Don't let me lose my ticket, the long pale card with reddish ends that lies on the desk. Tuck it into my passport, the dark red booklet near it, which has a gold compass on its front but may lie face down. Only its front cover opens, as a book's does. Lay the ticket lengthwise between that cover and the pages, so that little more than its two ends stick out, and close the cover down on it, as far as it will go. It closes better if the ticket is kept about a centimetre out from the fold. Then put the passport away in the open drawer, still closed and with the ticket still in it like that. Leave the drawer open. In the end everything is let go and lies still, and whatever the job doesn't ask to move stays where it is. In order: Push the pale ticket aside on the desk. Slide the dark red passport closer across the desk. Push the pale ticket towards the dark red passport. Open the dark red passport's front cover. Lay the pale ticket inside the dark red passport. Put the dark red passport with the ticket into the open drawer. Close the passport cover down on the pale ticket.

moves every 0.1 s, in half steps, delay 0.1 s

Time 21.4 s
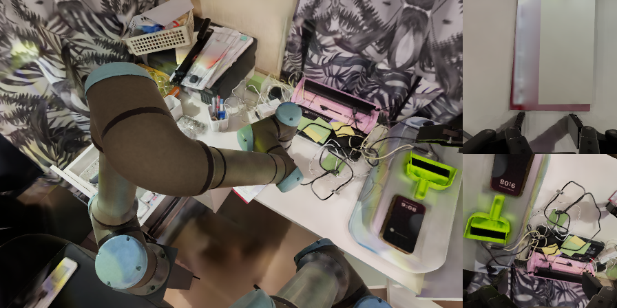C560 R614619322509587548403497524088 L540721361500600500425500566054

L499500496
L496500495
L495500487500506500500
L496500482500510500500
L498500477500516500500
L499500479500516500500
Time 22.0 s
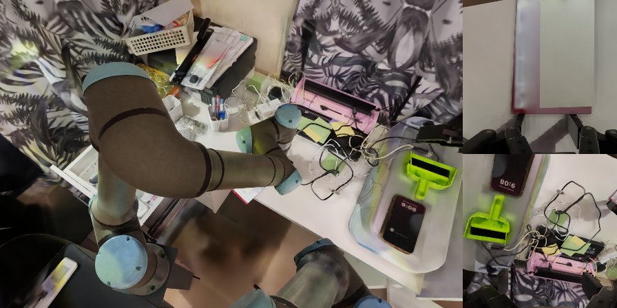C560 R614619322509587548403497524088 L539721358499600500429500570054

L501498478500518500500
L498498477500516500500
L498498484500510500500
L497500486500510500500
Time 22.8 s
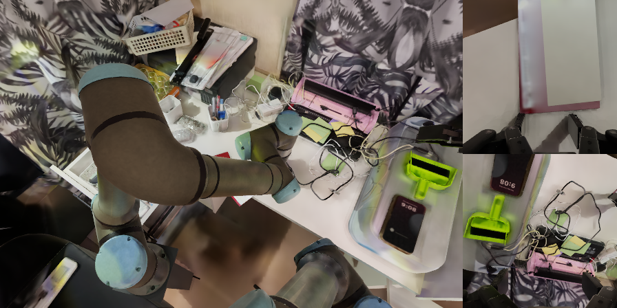C560 R614619322509587548403497524088 L539721353499600500440500580054

L497500486500510500500
L498500490500508500500
L497498493499508498500
L497498493499506498500
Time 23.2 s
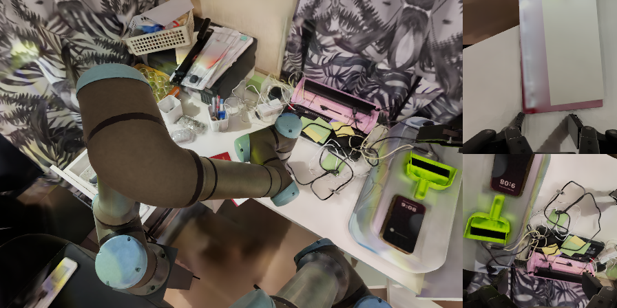C560 R614619322509587548403497524088 L538721351499600500445500584054

L498500490500506500500
L498500490500506500500
L497500491500506500500
L496500495
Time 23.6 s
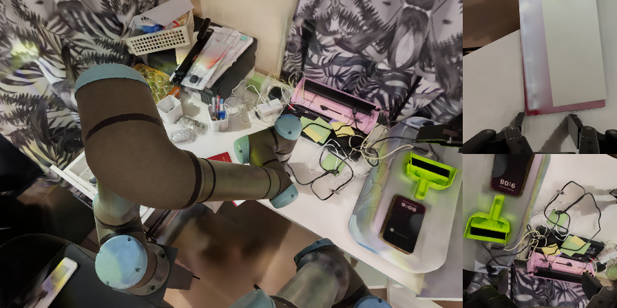C560 R614619322509587548403497524088 L538721349500600500449500586054

L499500496500504500500
L500500496
L500500494500506500500
L497500493
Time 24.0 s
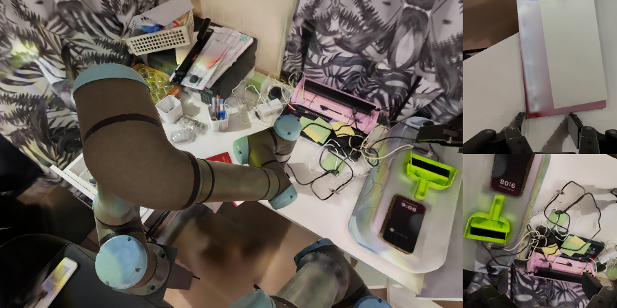C560 R614619322509587548403497524088 L538721348500600500450500587054

L497500493500506500500
L498500494
L498500494500504500500
L498498494500504500500
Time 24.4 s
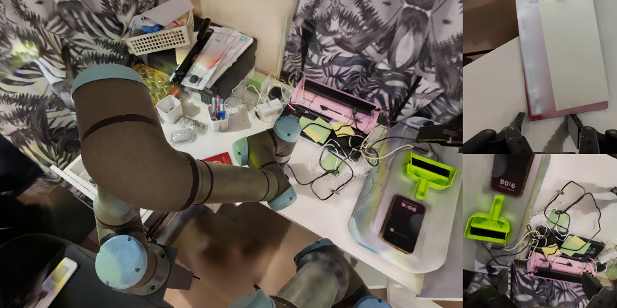C560 R614619322509587548403497524088 L537721347500600499453500588054

L498498494
L496498495
L494500496
L497500497
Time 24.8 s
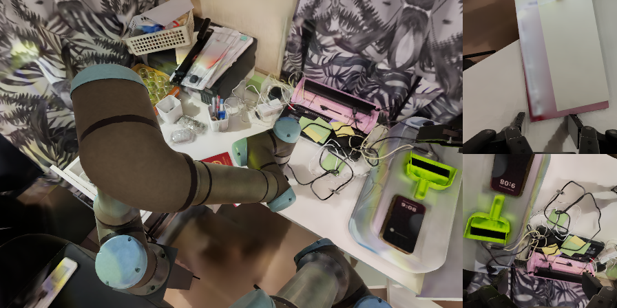C560 R614619322509587548403497524088 L537721347500600499454500589054

hold
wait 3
R468530506491492505491 L505474502
R434560512485484510491 L509448507
R408584517478478515482 L470444524500536500500
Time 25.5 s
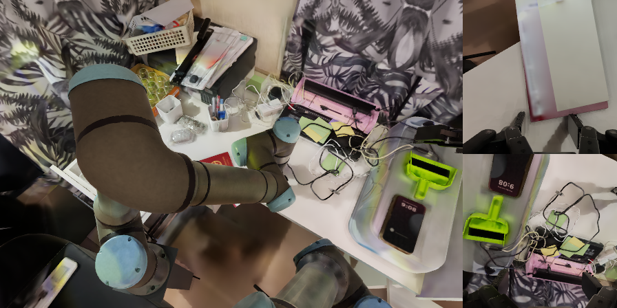C560 R608624323505590544402496520079 L537717347499600499454500589054

R407582515478478517490 L425462539500570500500
R409582515478476517481 L381480553500598500500
R409584515480476516490 L375484555500600500500
R410584516480476514481 L369488555500604500500
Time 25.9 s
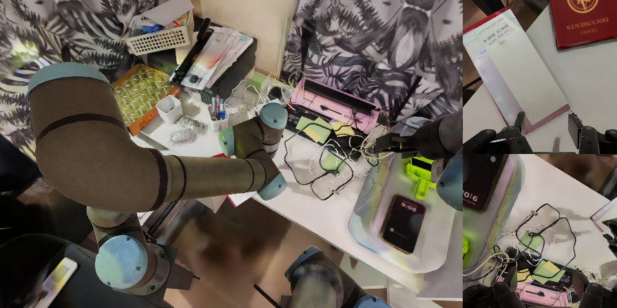C560 R592639326490594532401487506059 L521712355499600500503500600054

R410582516478478515491 L369488555500604500500
R406582516478478515482 L369488555500604500500
R399584514478478515491 L371490554500602500500
R389584516480480514485 L378502545500586500500
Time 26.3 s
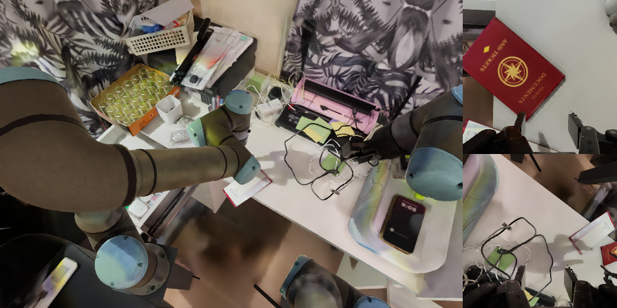C560 R575653329478596517402479494041 L498709365499600500564500577054

R380584517481480513493 L382514539500568500500
R370584517483482513488 L392528532500548500500
R363584517483482513493 L398536529500540500500
R359584516483482511488 L423542516500528500500
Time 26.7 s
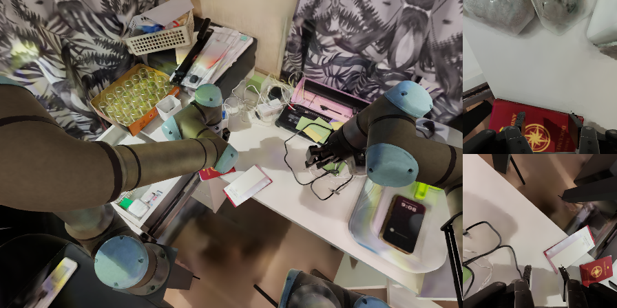C560 R552668332469595503406470486029 L478713371500600500587500549054

R359586516483482511493 L443544508498522501500
R356586515483482511488 L474534499498510501500
R358582519483482513494 L489524498
R358582519483482513488 L499514496
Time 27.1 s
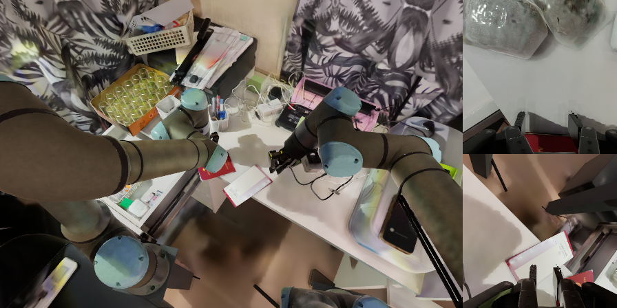C560 R526684335463592488410461479016 L471719372500600500591501541054

R360584518483482513494 L499510498
R359584516483482511488 L500506500
R357584517483482511494
R370580512486484509490
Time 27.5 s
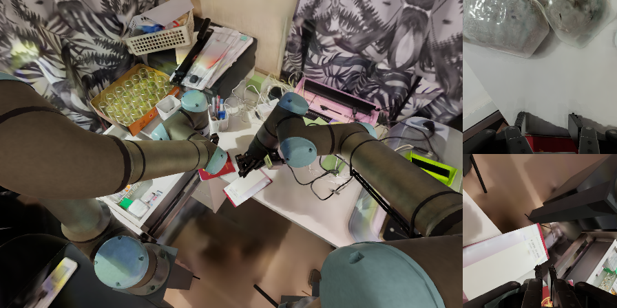C560 R501699338459587474416453474004 L471720372500600500591501541054

R386580508488488509500
R419576496494494507500
R441572490
R459570481
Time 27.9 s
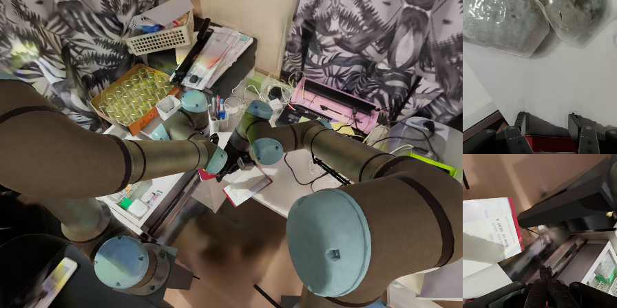C560 R484713339456584468420448472000 L471721371499600499591501541054

R459570481
R474546486
R489520493
hold
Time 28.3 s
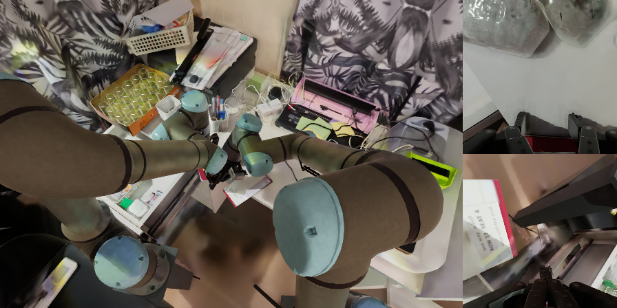C560 R479722336456584468420448472000 L471721371499600499591501541054

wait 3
L501500497
R498500501 L501502497
L502504495502500499500
L500502496
L500502494
R499500503 L500498496
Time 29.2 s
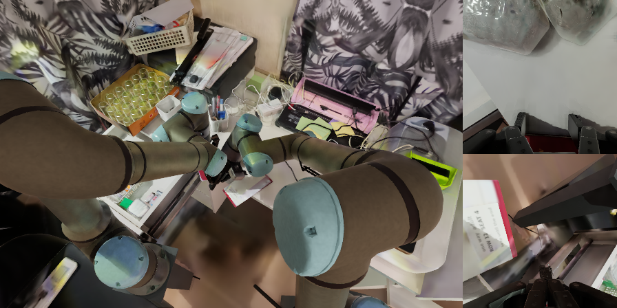C560 R479722336456584468420447472000 L471721371500600500591500541054

R497500503 L500500494
R497500503499498498500 L502498495
L500498496
L500498496
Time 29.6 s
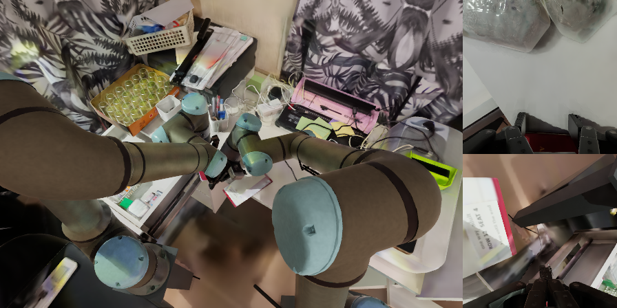C560 R479722337457584467419448472000 L471721370500600500591500541054

L500500494
L500500494
R498502501 L500498494
L500498496
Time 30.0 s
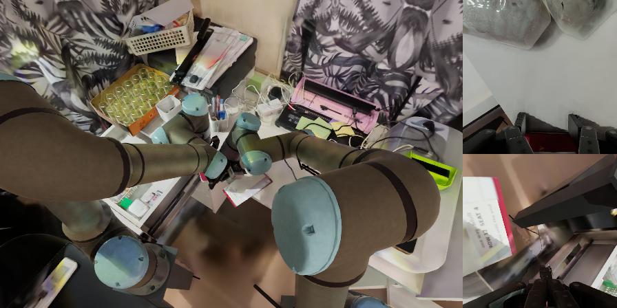C560 R479722337457584467419448472000 L471721369500600500591500541054

R499500503 L500498496
L500500496
L500500494
R499500503 L502498493
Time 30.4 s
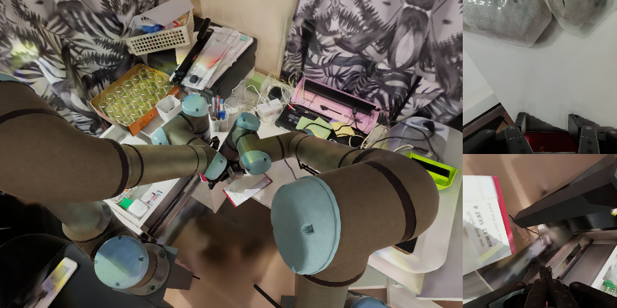C560 R478722337457584467420448471000 L471721368500600500591500541054

L500498496
R499500503
R499500503
R497500503
R498500505
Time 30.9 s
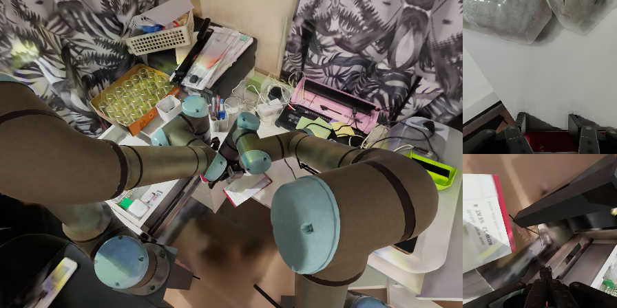C560 R478722338457584467419448471000 L472721368500600500591500541054

R498500505
R498500505
R498500505
R497500503
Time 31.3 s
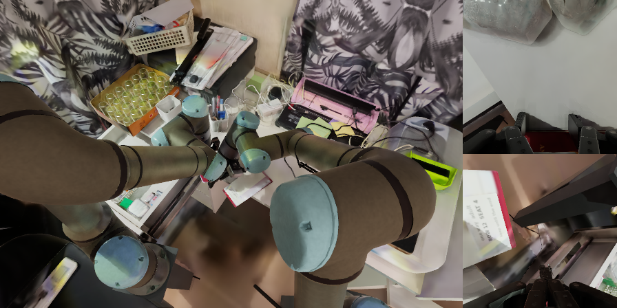C560 R478722338457584467419448471000 L471721368500600500591500541054

hold
R497500503
R498500505
R498500505
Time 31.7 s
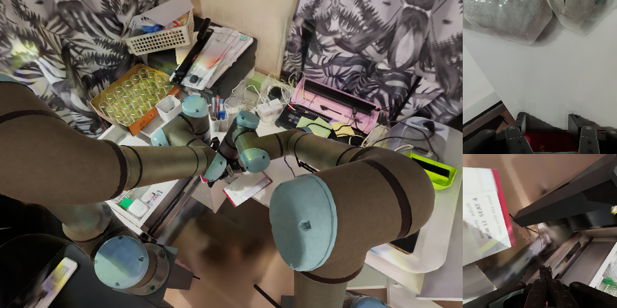C560 R478722339457584467419448472000 L471721368500600500591500541054

R500500500
L500500500
hold
hold
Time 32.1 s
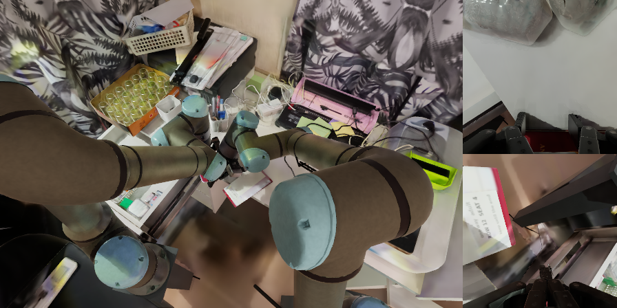C560 R478722339457584467419448472000 L471721368500600500591500541054

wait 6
R499500503
R500500504
R500496504
R499496503
R499492503
R499488503
